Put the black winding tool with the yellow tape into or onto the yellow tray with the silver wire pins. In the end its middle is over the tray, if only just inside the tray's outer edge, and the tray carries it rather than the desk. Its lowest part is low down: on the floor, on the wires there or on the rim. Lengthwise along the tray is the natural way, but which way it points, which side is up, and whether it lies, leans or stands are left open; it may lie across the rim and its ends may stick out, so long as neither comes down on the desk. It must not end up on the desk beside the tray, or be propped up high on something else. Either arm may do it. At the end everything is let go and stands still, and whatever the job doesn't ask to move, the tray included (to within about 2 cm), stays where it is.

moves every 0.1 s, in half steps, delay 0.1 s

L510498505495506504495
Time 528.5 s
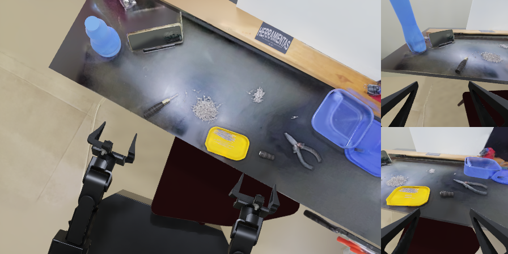C587 R553854232531538587594499467099e524851115 L447853272533534588593502464099e395851164

L521494512489512506495
L534482524488522508491
L537478533488526513494
L536486534486526515491
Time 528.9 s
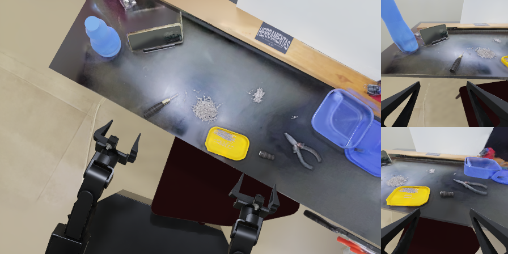C587 R553854232531538587594499467099e524851115 L453851274542545579587504451088e394850172

L541496530483526512495
L541502530484526514492
L539504531482526515494
L537506531482526515491
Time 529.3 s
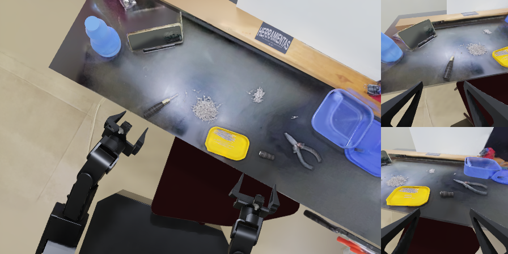C587 R553854232531538587594499467099e524851115 L461850278550557565577504437079e393847187

L533508533484524514495
L519510523489514510500
L515514518488510508494
L519514512488514508494
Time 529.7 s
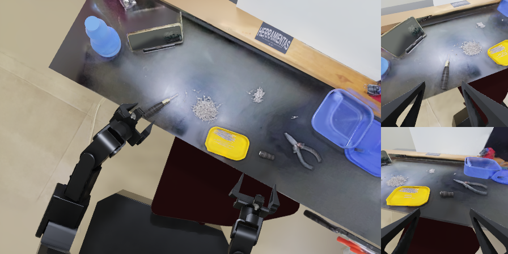C587 R553854232531538587594499467099e524851115 L468850283554567551566503425069e395842201

L518518515489514510500
L513506519492510507500
L509508514492508507495
L507514508491508505495
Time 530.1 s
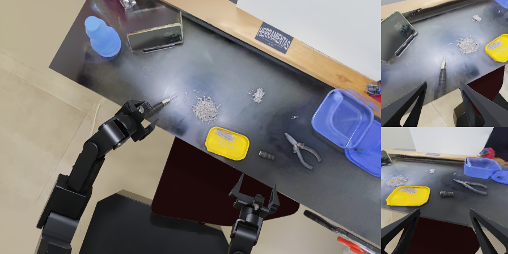C587 R553854232531538587594499467099e524851115 L471852285554573542560502420064e396839208

L508512510493508505500
L506512511492508507500
L505510509493506505500
L501506508
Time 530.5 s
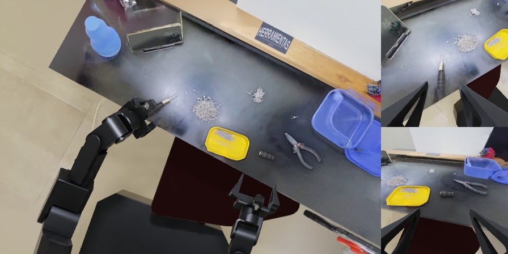C587 R553854232531538587594499467099e524851115 L473853287554576536555501417060e397837211

L497506503
L498504501
hold
hold
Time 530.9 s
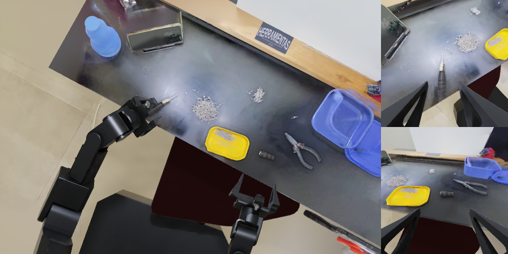C587 R553854232531538587594499467099e524851115 L473854287554576536555500416060e398837212

L499502503
hold
hold
hold
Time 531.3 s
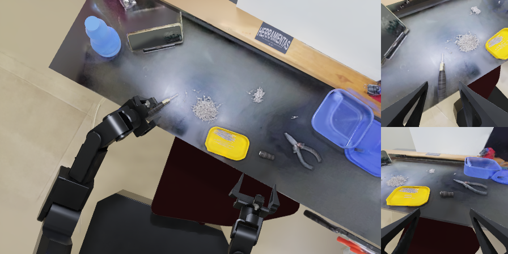C587 R553854232531538587594499467099e524851115 L473854287554576535555500416060e397837212

hold
L501520504
L503534508
L498536505
L499532504
L501526504501502502500
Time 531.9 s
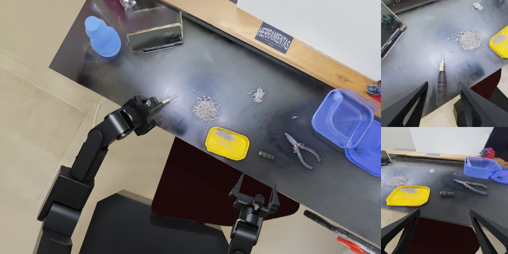C587 R553854232531538587594499467099e524851115 L474859288555576535555499416060e398837212

L501528502
L499522504
L499516504
L501516502501500502494
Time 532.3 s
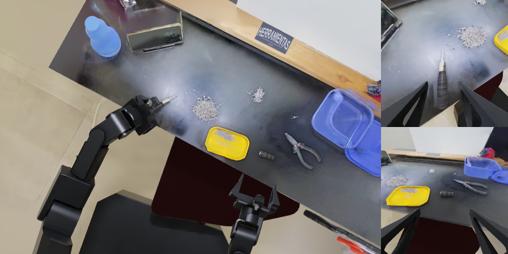C587 R553854232531538587594499467099e524851115 L474863288555576534554499416060e398836213

L501516502501500502494
L501518502
L500514500
L502508499
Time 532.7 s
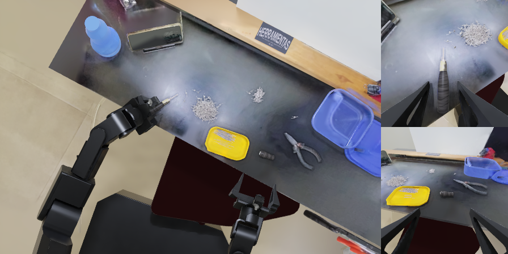C587 R553854232531538587594499467099e524851115 L474866289555576534554499416054e398836213

hold
hold
hold
hold
L504502499
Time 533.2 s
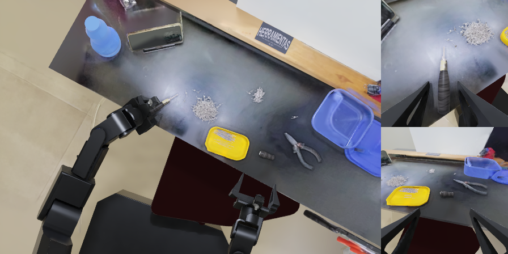C587 R553854232531538587594499467099e524851115 L474866289554577534554500416054e398836213

L504502499
hold
hold
hold
L500500500500500500460
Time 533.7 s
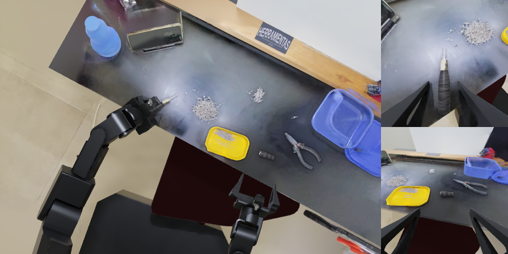C587 R553854232531538587594499467099e524851115 L473866289554577535554500416054e398836213

L500500500500500500460
L500500500500500500460
L500500500500500500481
L500500500500500500482
